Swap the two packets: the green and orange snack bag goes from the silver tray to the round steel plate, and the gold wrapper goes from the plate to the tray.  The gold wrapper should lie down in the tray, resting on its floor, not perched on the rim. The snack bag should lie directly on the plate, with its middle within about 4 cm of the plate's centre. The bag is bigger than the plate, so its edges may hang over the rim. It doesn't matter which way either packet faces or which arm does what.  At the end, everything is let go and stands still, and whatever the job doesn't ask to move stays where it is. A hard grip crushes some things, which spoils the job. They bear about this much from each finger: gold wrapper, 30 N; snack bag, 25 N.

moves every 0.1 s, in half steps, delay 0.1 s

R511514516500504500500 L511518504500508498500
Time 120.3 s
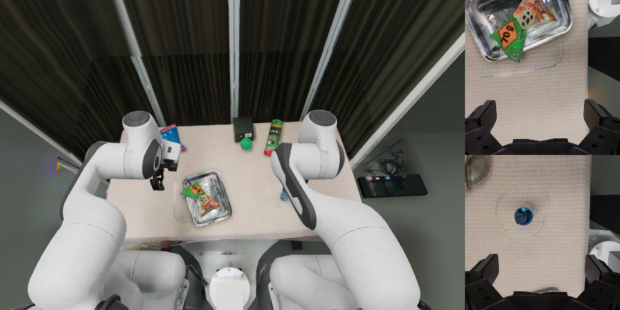C558 R558710359500600501502501400085e559625240 L437713357499600499495499400085e434626240

R522528532500506500500 L520534509499516496500
R536544550500512500500 L534558510499526494500
R544558563498514500500 L543578510497532492500
R550566570496516499500 L549588509496534491500
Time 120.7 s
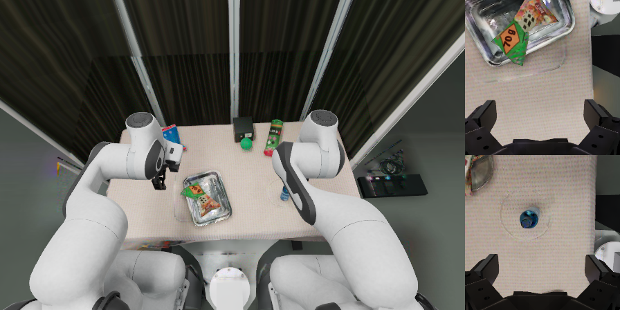C558 R561714363500600502499502400085e559623245 L440717359500600500486500401085e433625243

R553568576496516499500 L549590509496536491500
R553568578496516499500 L549590511496536491500
R553566578496516499500 L547586510496536491500
R553564578496518499500 L547586512494536491500
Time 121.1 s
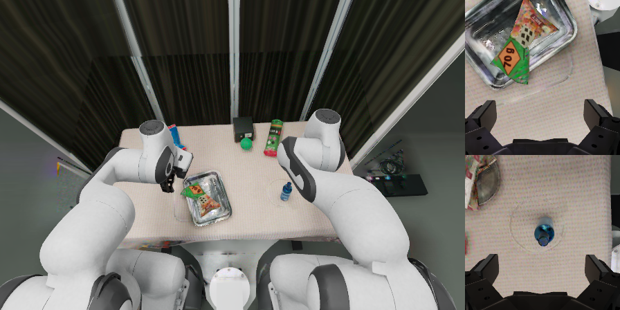C558 R567722371499600502492502400085e559620257 L446727361503600499471500404085e432622250

R553564580495518497500 L547586512494536491500
R551564578495516497500 L547586512495536493500
R551566580497516496500 L547588512495536493500
R553568580497516496500 L547588510495536493500
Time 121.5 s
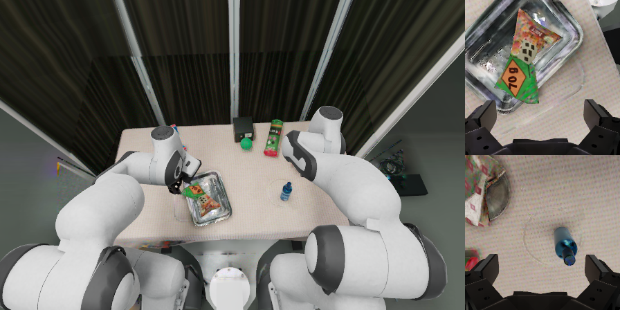C558 R573730381499600501485501401085e560618273 L453738364505600497455500411085e432619262

R553568578498518498500 L547588510493536493500
R553568578498518498500 L543586512493534493500
R553568580498518498500 L541582515493534493500
R551568580498516498500 L542578519493532493500
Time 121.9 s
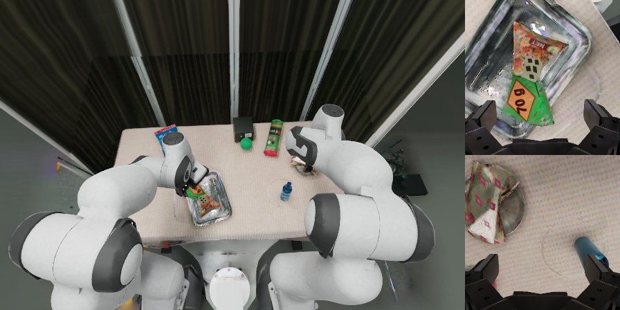C558 R580738391500600501477501403085e562619287 L460750365507600494440500420085e434618275

R549568580498516498500 L534564518493526493500
R549570580498518500500 L528552517493522495500
R549570580498518500500 L521542514495518495500
R536554561500514500500 L514528512495512495500
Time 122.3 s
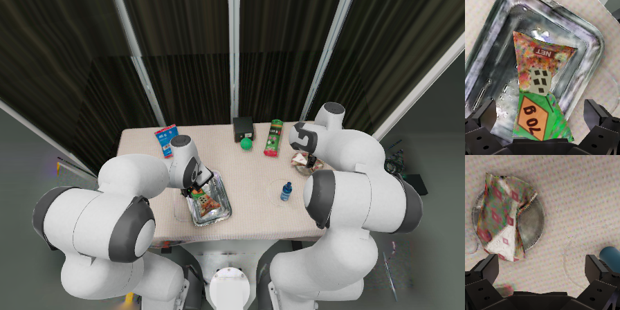C558 R587747401500600500471500404085e565623301 L464759366508599491430499428085e437619286

R533550557500512500500 L509518506495506495500
R528544552500512500500 L505510505495504495500
R528540550500512502500 L503506504497502494500
R527538546500512502500 L502506502497502496500
